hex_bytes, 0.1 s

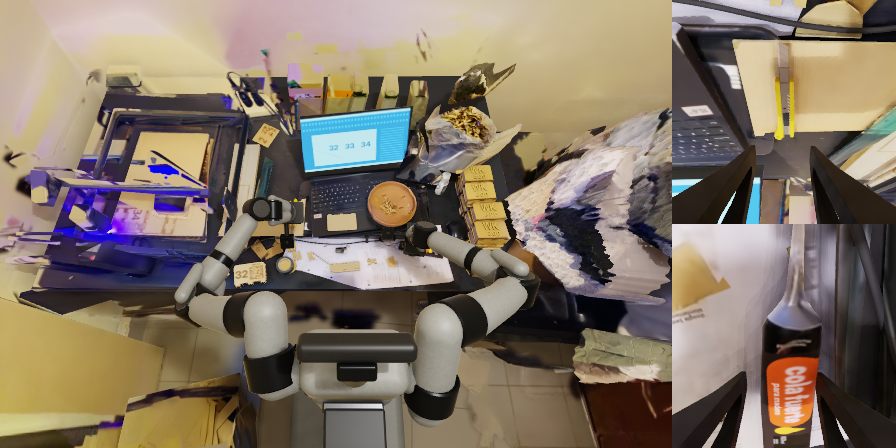R 242 1193 537, 2 100 9, 15 -9 98, 48. L -162 1114 623, -1 90 44, -100 0 -2, 39. Camera 1218, -1 88 47, 100 1 0

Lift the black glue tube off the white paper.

80180081580080080075F8008008008008008008F1
